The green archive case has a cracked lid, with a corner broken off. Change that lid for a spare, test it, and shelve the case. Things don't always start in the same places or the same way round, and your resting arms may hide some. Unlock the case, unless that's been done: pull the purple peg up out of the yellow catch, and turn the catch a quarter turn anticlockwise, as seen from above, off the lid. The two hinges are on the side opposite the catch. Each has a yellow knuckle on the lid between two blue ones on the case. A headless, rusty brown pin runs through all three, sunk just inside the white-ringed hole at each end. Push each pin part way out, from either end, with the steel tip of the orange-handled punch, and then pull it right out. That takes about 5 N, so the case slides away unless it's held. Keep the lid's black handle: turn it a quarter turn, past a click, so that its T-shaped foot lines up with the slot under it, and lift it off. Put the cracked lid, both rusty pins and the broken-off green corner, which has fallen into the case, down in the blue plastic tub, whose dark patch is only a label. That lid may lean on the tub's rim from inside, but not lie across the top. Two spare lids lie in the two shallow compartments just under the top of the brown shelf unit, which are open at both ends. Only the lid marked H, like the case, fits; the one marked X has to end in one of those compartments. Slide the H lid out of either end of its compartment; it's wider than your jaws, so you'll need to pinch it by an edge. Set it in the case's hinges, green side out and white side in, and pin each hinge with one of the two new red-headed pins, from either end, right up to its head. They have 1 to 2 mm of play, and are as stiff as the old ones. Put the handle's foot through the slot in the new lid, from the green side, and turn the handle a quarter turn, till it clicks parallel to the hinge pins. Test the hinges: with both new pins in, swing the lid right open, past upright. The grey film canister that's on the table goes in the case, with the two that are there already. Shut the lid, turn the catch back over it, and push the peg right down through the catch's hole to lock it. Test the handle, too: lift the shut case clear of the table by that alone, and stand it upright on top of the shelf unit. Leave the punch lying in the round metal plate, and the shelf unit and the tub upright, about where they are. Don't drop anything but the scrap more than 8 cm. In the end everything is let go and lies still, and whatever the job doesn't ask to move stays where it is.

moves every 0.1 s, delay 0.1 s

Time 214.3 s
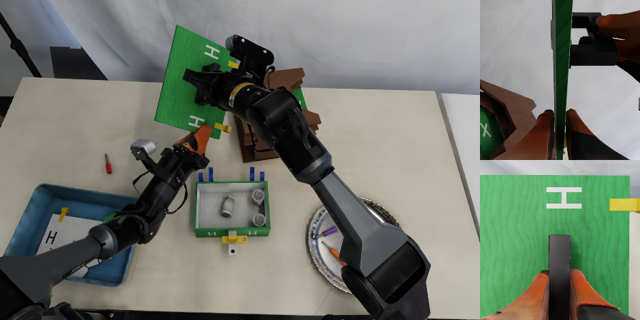C563 R489630360456554571581559506014 L486647344551487585555429456006

L500500500500499500525
L498501501499499500517
R502496499 L494503504
R502496499 L494503504498498499500
R502496499 L494503504
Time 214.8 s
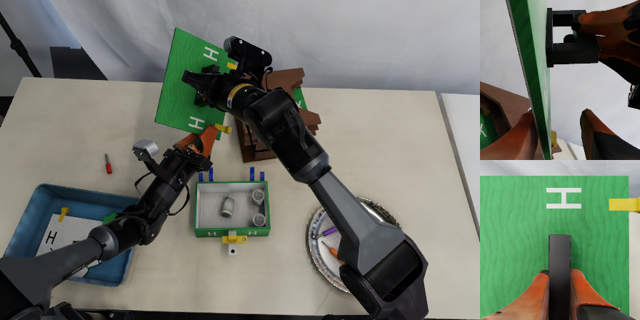C563 R488631360456555571581558505014 L487646343553486584555430454029

R502496499 L495503503
R501496499 L491505493
R501497499 L486506483
R501497500 L483512482497498502500
R502498500 L482517486495498503500
R503498501 L485525505491496508500
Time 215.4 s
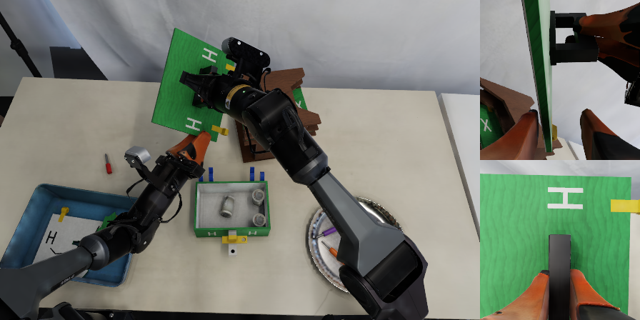C563 R487631359456555571581558506014 L483646339552487584555430455029

R502498501 L488533520487494512500
R502500501 L490533524487495512500
R502500502 L490535527486495513500
R500501500 L486542532484494514500
R498502497 L482548532482493514500
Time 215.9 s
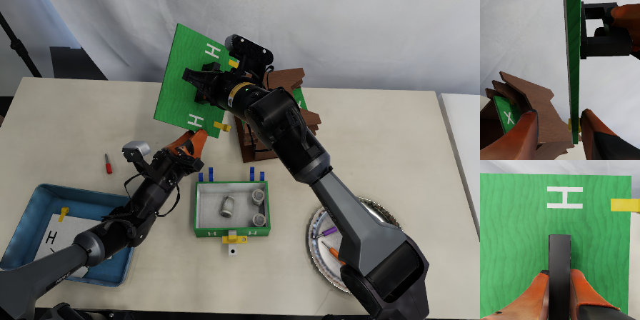C563 R489630361457553573581558506014 L482650344551498586563433462029

R497501493 L475556534479491515506
R497500493 L471560533477491516506
R496499493 L471559529478491515500
R497505491499496497490 L468562527476491514500
R498510491500493492490 L464566525474491515500
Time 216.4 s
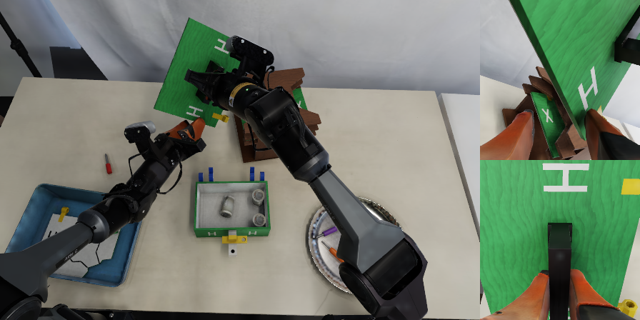C563 R490633361458556572583556505014 L478659356543519588576441475036

R499511492501492491490 L463565522475491513500
R502514492501490488490 L458567519473491513500
R506516493502489486490 L453570518472490513500
R507510495502492489490 L456562513476490510500
R509507497502494490490 L459559508477490508500
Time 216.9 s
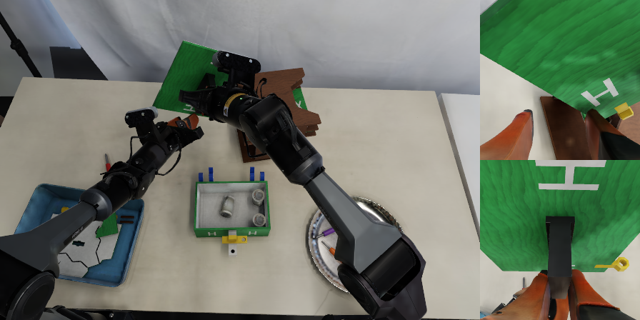C563 R487640357456562565587546516014 L471669364535540585586450488037

R509511497501492489490 L463550506479492508500
R507523500501489486490 L469538507481495508500
R506527502500490486490 L473532507483497508500
R508530502500489486490 L469535504481498508500
R509533501500488485490 L466536502479498507500
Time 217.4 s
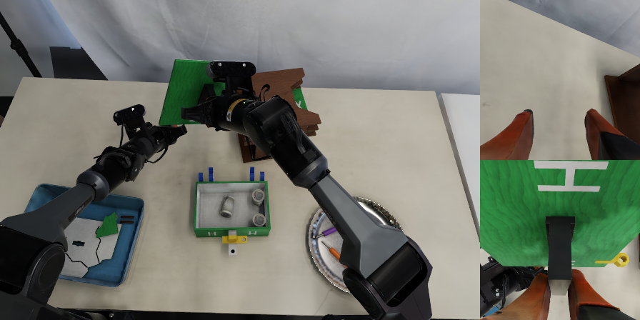C563 R488642353456567560590533529014 L457685368520564575592461508036

R508534500499489486490 L469531501482497505500
R508537497498488485490 L468528499482496504500
R508533498500487486490 L466531495480497506500
R507528501500489488490 L469530493481498505500
R508528500500488488490 L467530489480498505500
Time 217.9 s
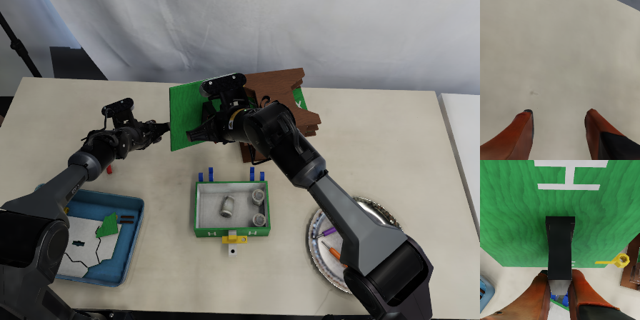C563 R490651349458576550587518545014 L444693369512580559594472520036

R509529499500486488490 L465529487479498505500
R509528500500488489490 L469526487481498505500
R509529499499487489490 L467525483479499505500
R510529498499486489490 L465525481478499504500
R509527499499488491490 L469522481480499503500
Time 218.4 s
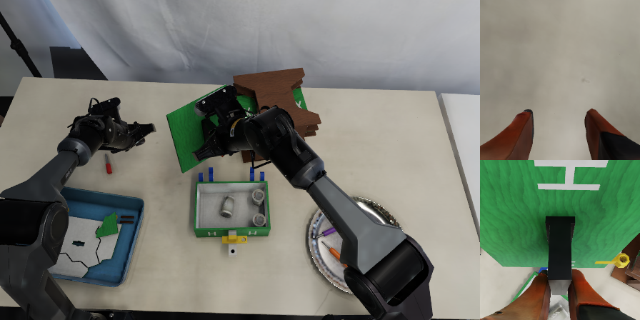C563 R491658344460582541578507562014 L431700367505592540594483528036

R510529497499487490490 L467521478479498502500
R510530496498485490490 L466520475477498501500
R509527497498487491490 L471518477480499501500
R510528495498485491490 L471516474480499501500
R511532493498482491490 L471515473479499500500
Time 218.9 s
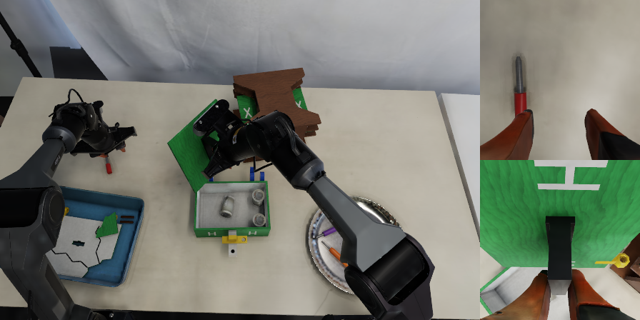C563 R492665339461587531563500578014 L418704361501599517594493534036

R512535489497479490490 L480512478484499500500
R512535487497478490490 L489511483489500499500
R512534486497477491490 L497509489493501499500
R512533485497476492490 L500508494495501500500
R512532484496476493490 L501508494496501500500
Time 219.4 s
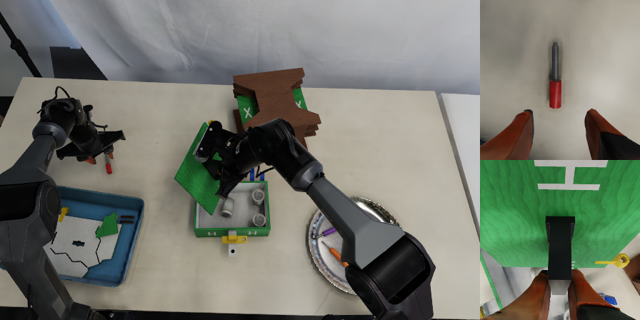C563 R494674332463591517535497594014 L411705357500600505593498536036

R512531483496476494490 L501508493496500499500
R512531484495478495490 L501507494496500499500
R512530487495482496490 L501506495497500500500
R510529489495488496490 L501504497
R508531493495493497490 L500501499
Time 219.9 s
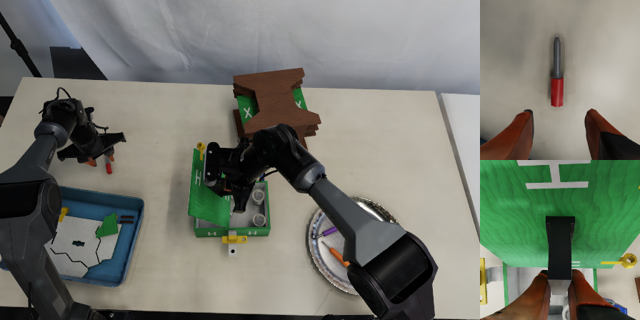C563 R497679325463593505504496600014 L411707356500600502593499536036

R507533494494496497490
R507535495493498496490
R507536496493499496490
R507539496493500495490
R507542496493500495490
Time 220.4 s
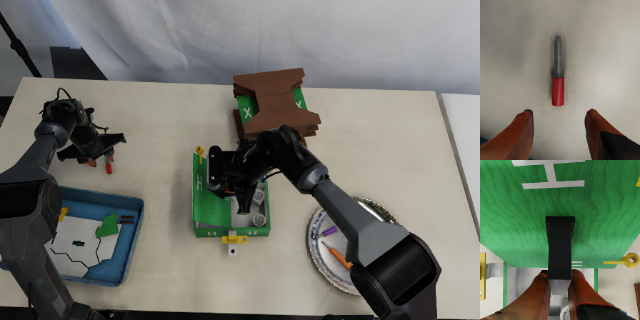C563 R497679325462592505499495600014 L411707355500600502593499536036

R507544497493500495490
R507545497493500495490
R507544497492500494490
R507544497492500494490
R508544497492500493490
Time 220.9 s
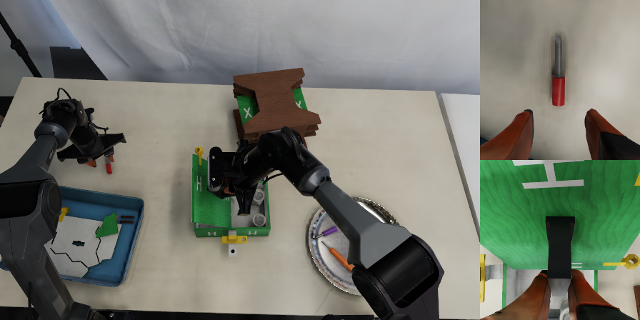C563 R497679324460592505499494600014 L411707355500600502593499536036

R508544497492500493490
R508544497492500493490
R508544497492500493490
R507544497492500493490
R508544497492500493490
R508544497492500493490
R508544497492500493490
R508544497492500493490
R508544497492500493490
R508544497492500493490
R500500500500500500490
hold
R501505500
R502507502
R503508503
